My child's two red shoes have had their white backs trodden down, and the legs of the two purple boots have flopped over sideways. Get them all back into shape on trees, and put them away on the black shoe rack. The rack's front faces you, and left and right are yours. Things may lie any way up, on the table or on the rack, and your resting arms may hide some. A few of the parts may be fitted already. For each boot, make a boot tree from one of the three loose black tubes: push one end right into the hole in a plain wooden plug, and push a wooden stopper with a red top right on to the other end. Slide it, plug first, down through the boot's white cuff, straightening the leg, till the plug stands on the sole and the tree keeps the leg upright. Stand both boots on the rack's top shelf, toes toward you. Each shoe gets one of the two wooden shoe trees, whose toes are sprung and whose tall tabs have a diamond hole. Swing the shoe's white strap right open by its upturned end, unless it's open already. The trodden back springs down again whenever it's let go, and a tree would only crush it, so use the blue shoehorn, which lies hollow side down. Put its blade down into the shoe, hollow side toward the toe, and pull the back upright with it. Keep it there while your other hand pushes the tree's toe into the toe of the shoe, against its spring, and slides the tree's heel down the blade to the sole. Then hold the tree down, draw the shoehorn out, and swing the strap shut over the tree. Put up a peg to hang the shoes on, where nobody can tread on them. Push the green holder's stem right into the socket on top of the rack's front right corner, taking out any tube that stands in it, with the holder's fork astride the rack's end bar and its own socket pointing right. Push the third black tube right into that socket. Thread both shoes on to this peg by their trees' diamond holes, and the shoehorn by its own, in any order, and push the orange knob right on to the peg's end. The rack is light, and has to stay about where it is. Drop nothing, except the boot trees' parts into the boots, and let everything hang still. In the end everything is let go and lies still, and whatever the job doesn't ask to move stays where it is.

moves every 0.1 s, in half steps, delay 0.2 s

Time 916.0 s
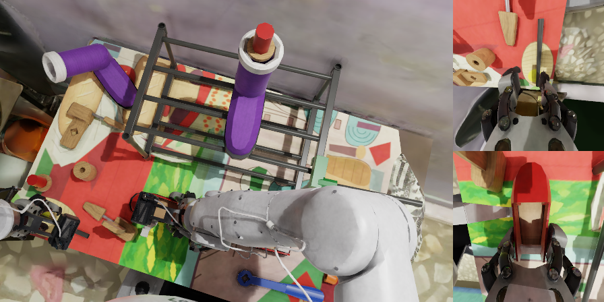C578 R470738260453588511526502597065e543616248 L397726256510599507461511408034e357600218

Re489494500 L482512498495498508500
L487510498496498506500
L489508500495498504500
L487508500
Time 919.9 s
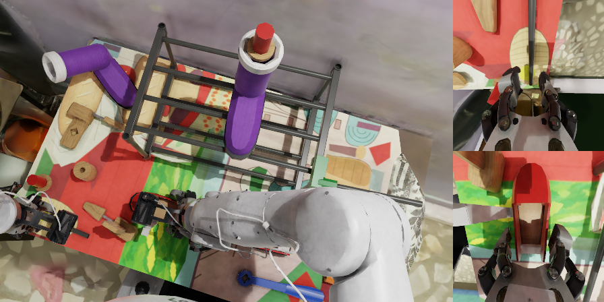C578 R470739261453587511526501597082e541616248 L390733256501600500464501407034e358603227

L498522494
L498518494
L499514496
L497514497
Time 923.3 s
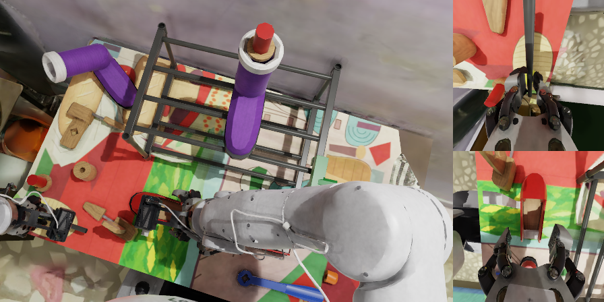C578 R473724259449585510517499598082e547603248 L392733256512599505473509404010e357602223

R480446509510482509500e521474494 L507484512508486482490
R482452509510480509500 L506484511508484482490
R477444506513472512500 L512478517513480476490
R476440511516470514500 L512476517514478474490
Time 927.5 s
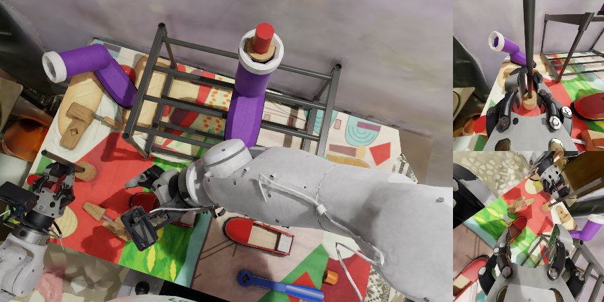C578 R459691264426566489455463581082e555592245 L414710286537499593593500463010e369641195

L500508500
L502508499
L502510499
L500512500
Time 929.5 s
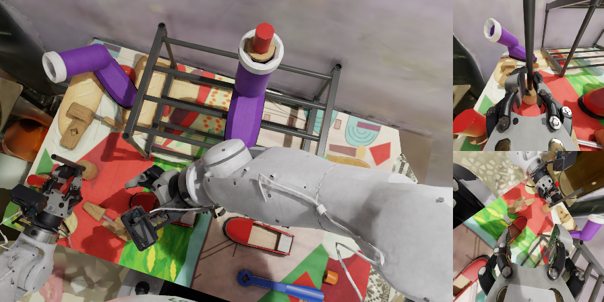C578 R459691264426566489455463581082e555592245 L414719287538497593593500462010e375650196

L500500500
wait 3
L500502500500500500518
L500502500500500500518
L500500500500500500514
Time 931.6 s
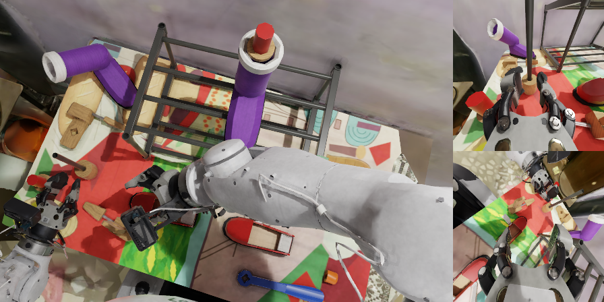C578 R459691264426566489455463581082e555592245 L411718278538498592592500462034e372643194

L448466455471512515500e443382508
L469480473482508509500e470426505
L462498482483504511500
L443510482474502516500
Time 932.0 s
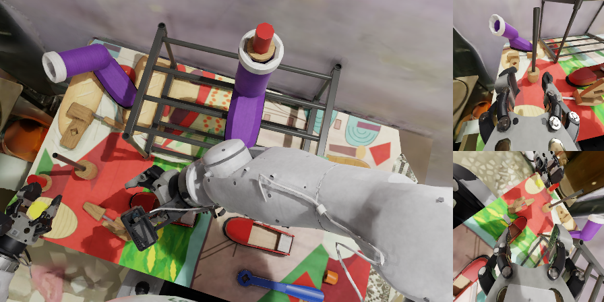C578 R459691264426566489455463581082e555592245 L402712270545515588589501455047e362626195

L436518489471504519500
L449526493474506516500
L463520498483506511500
L472522506486504509500
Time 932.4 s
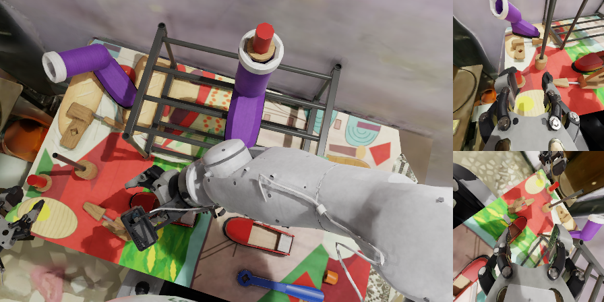C578 R459691264426566489455463581082e555592245 L391715268544535583588502453047e358615201

L481524511488504507500e499500509
L484520514491504503500e499504504
L484516514495502504500
L487514511495502504500
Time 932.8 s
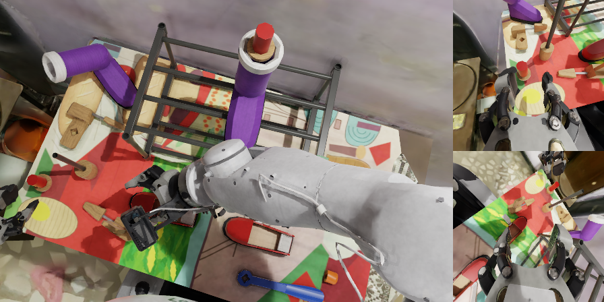C578 R459691264426566489455463581082e555592245 L387719269545544578587501450047e357613205

L492512507
L492512507496502501500
L491512505494502502500
L491510505495502504500
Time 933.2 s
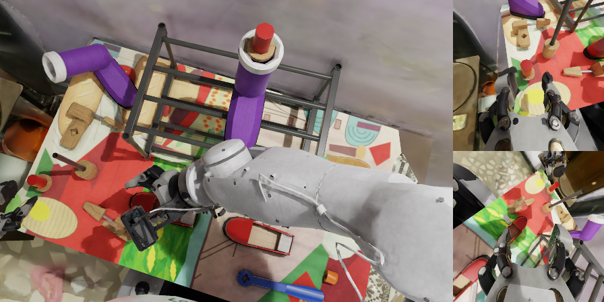C578 R459691264426566489455463581082e555592245 L385722271545547576586500449047e357614206

L491508505
L495504504
L496502501
hold
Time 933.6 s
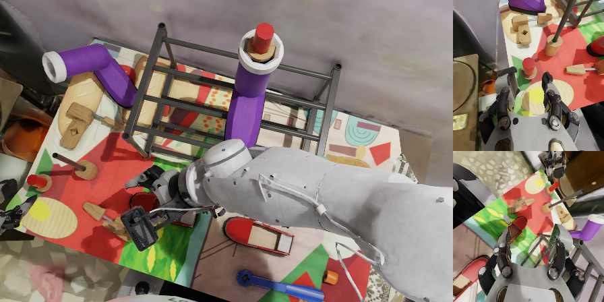C578 R459691264426566489455463581082e555592245 L384723272545549574585501448047e357614207

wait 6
L509510514
L515518524
L516514526
L512512521
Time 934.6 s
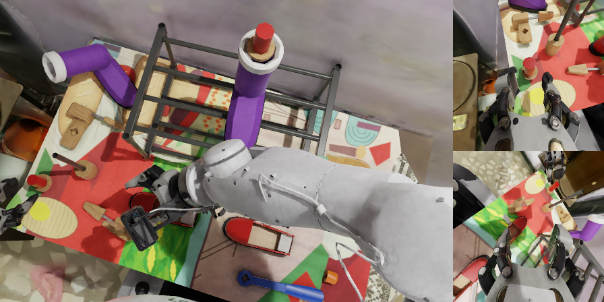C578 R459691264426566489455463581082e555592245 L385725274545550574585501448047e358616207

L511510517
L510508516
L509506512
L505506509
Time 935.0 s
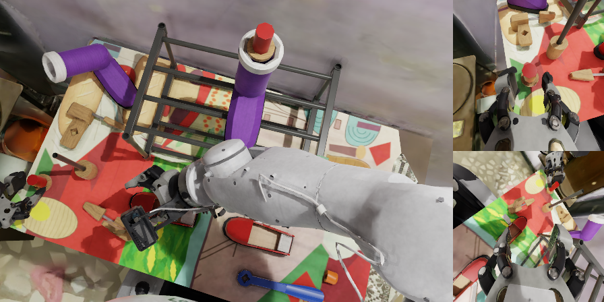C578 R459691264426566489455463581082e555592245 L387728278545550574585501448047e358620207

L505506509
L506506511
L507506508
L504504505
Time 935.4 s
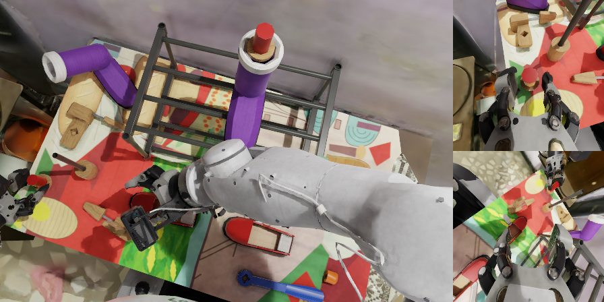C578 R459691264426566489455463581082e555592245 L388729280545549574585501448047e359622207

hold
hold
hold
hold
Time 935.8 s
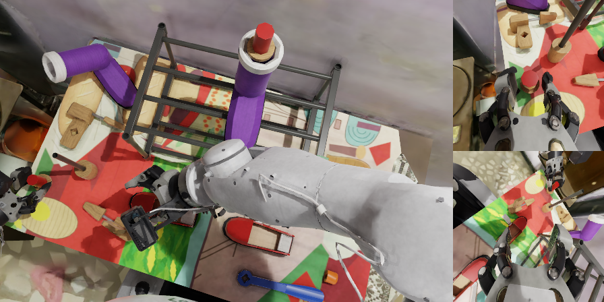C578 R459691264426566489455463581082e555592245 L389729280545549574585501448047e359623207

L500500500497500499460
L500500500497500499460
L500498500500502500466
L500498500500502500471
L500500500500500500471
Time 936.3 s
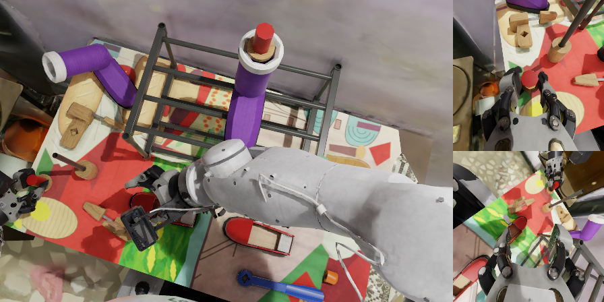C578 R459691264426566489455463581082e555592245 L389729280546550574585500447029e359622207

L500500500500500500471
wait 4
L500476500
L500452500
L503424501500506500490
L502414499498510501490
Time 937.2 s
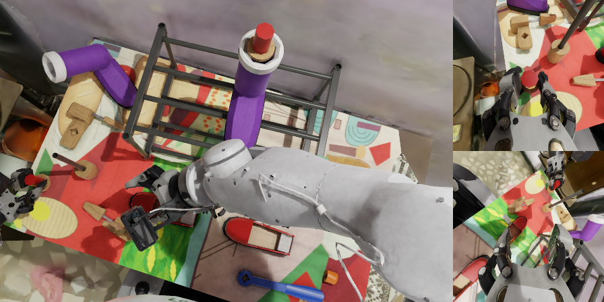C578 R459691264426566489455463581082e555592245 L388725281545549574585500448029e358617209

L507448495498510501490e497442510
L506440494498510501490e500450460
L503410503500510500490
L513392519503514501490
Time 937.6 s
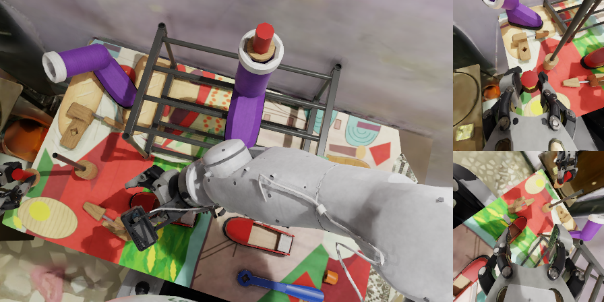C578 R459691264426566489455463581082e555592245 L389711280550550571582499442029e357603211

L521394524503516501490
L541400530503518501490
L548406532503520501490
L566414529502522499490e508470493
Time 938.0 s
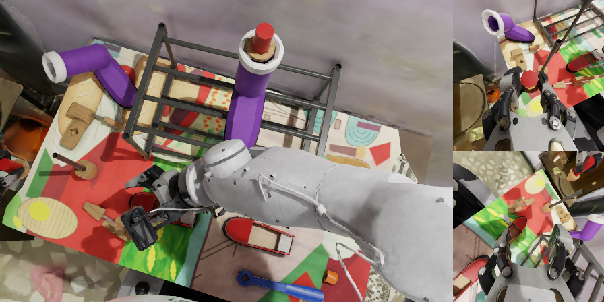C578 R459691264426566489455463581082e555592245 L394691284557551564575499434029e358594200

L573422525503522501490e504474501
L565452510503516501490
L546476503502508499490
L533490497
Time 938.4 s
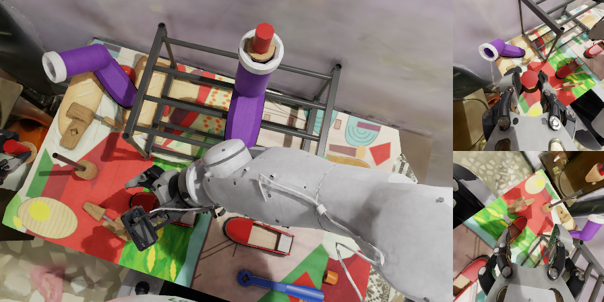C578 R459691264426566489455463581082e555592245 L407677289566550556565500424029e359589197

L526492497500504500490
L520494497
L516494498
L515494499500502500490
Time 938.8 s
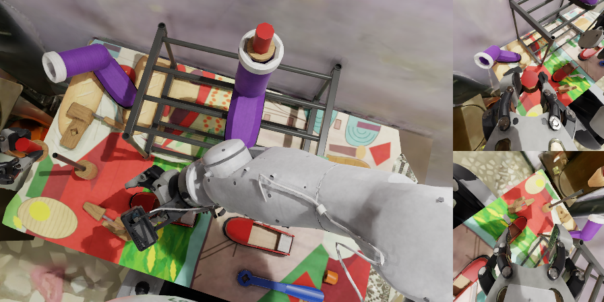C578 R459691264426566489455463581082e555592245 L413675288567550554563500422029e360589197

L513496500
L513496500
L515496501500504500490
L511496500
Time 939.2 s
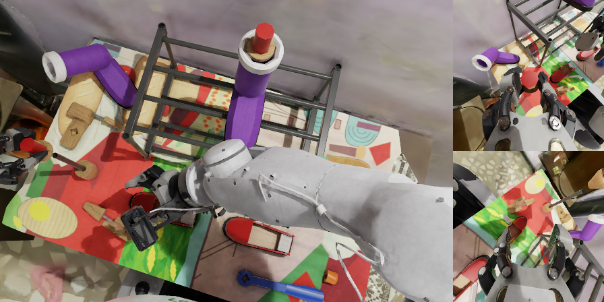C578 R459691264426566489455463581082e555592245 L415675288568550554562500422029e360589197

L504498501
hold
hold
hold
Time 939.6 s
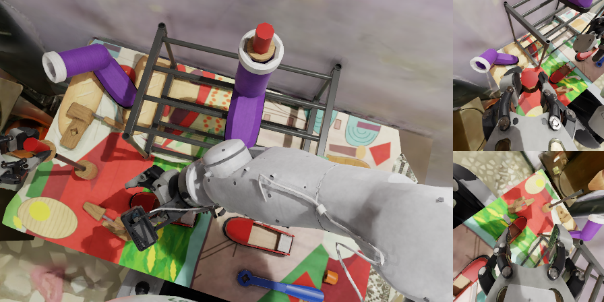C578 R459691264426566489455463581082e555592245 L416674288569550553561500421029e359589198

L502504499
L502510499
L501514502501500502490
L499514503
L500514500
L500512500
L499512503
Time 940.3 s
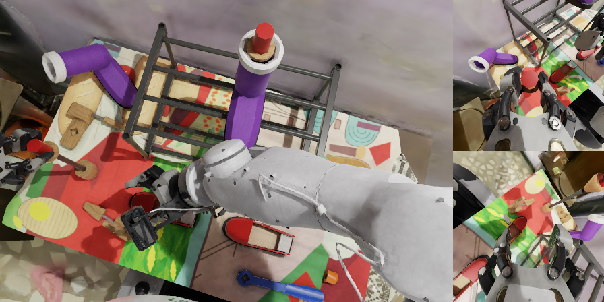C578 R459691264426566489455463581082e555592245 L417677288568551553561500421029e359590200

L499512503
L499510503
L498508501
L498514501
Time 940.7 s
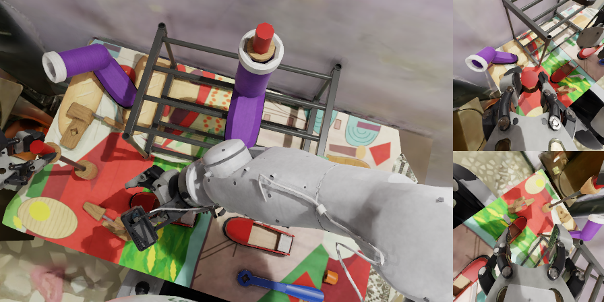C578 R459691264426566489455463581082e555592245 L417679288568550553561500421029e358590201

L497518499
L496520495498500505490
L500500500500500500490
L500500500
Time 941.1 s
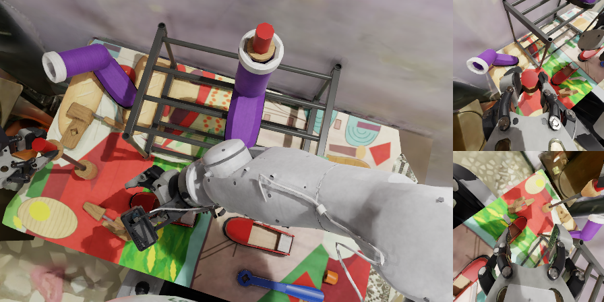C578 R459691264426566489455463581082e555592245 L418679289569548554561502421029e358591202

hold
L496504501
hold
L495496498499498503490
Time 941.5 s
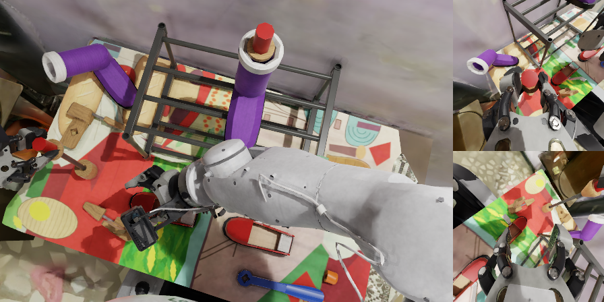C578 R459691264426566489455463581082e555592245 L418679289569548554561501421029e358591202

L494488494
L493480492497500503490
L494478494
L497484499
L500494500
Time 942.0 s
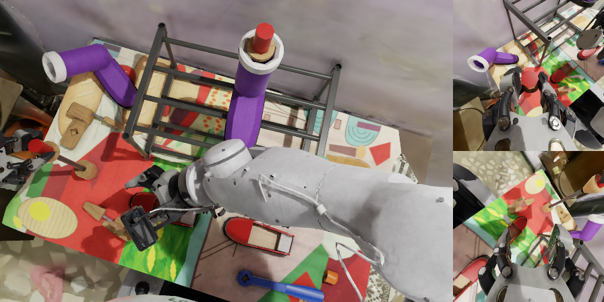C578 R459691264426566489455463581082e555592245 L416676288568551553561501421029e359590199

hold
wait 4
L501502502
L501508502
L501514502501500502490
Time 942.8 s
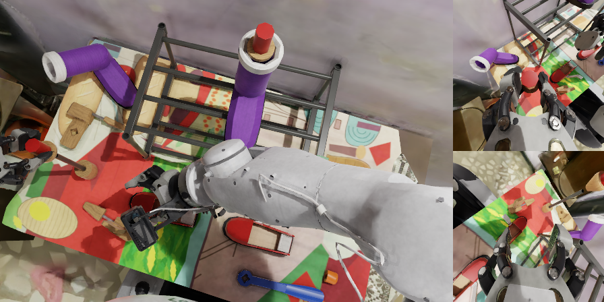C578 R459691264426566489455463581082e555592245 L416675288568551553561501421029e359589199

L501516502
L500514500
L500510500
L501508502
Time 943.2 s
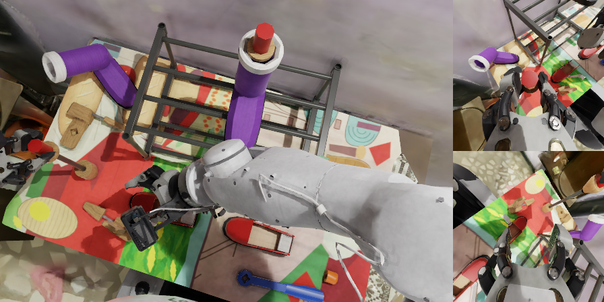C578 R459691264426566489455463581082e555592245 L416678288567551553561502421029e359590200

L501508502
L500512500
L500514500
L500510500
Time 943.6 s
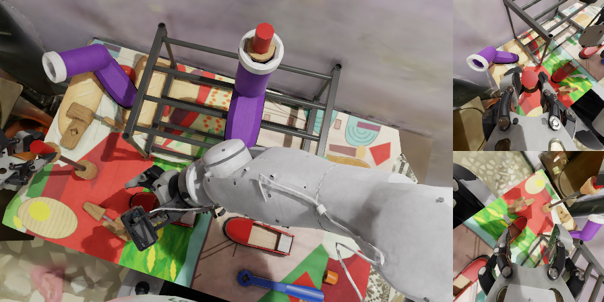C578 R459691264426566489455463581082e555592245 L416679288567551553561502421029e359590201

L501510502
L499512503
L500514500
L500514500
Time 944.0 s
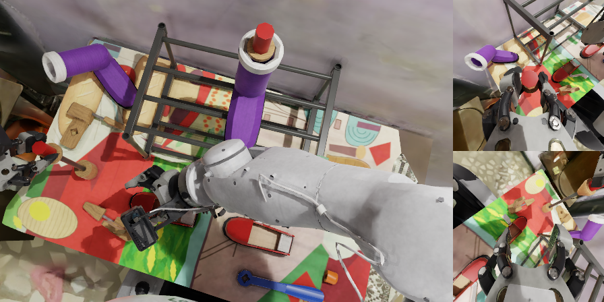C578 R459691264426566489455463581082e555592245 L416682288567551553561502421029e358591203

L500514500
L497518499
L497520499
L497518499
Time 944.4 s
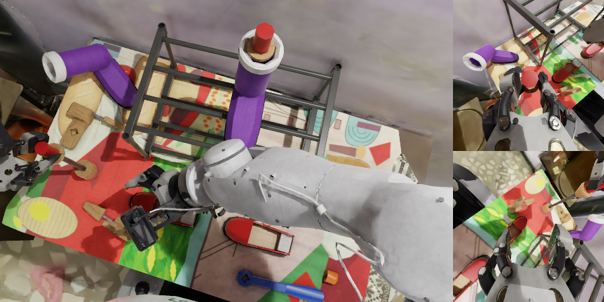C578 R459691264426566489455463581082e555592245 L417684288568551554561502421029e358592205

L497516499
L499516498
L500516500
L499516498
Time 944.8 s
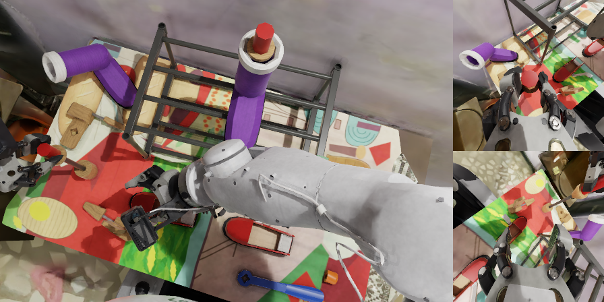C578 R459691264426566489455463581082e555592245 L417686288567551554561502421029e357593207

L497516499
L497518499
L500500500500500500490
L500500500
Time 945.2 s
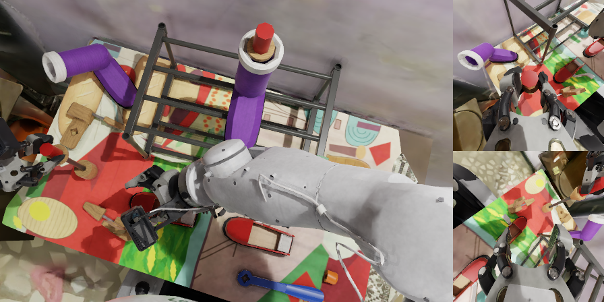C578 R459691264426566489455463581082e555592245 L417687289568549554561502421029e357594208

hold
hold
hold
L494478502501498497490
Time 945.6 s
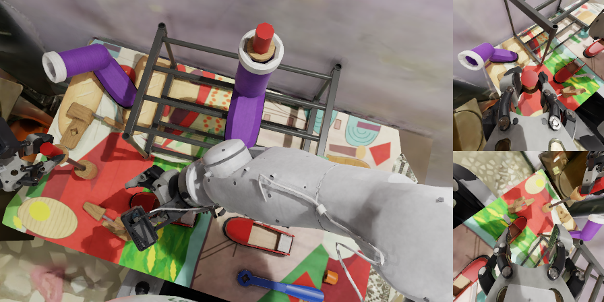C578 R459691264426566489455463581082e555592245 L417687289568550554562502421029e357593207

L488454502502496495490
L464452511505486483490
L443464518506478475490
L428480518505474473490
L429484515505472473490
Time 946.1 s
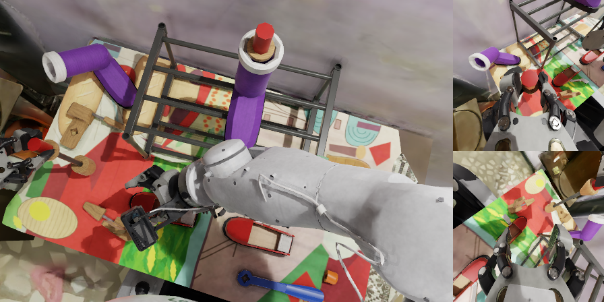C578 R459691264426566489455463581082e555592245 L411679291568540561568496427029e358592203

L431486514503474473490
L431484516503474473490e498502513
L432484518505474473490e497504520
L435488513503476473490
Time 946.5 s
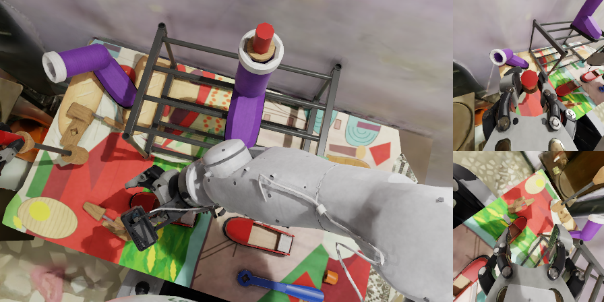C578 R459691264426566489455463581082e555592245 L397675295561524575579483441029e358594203

L435490513503476473490
L437488519505474473490
L442492521505474473490
L444494522505476473490
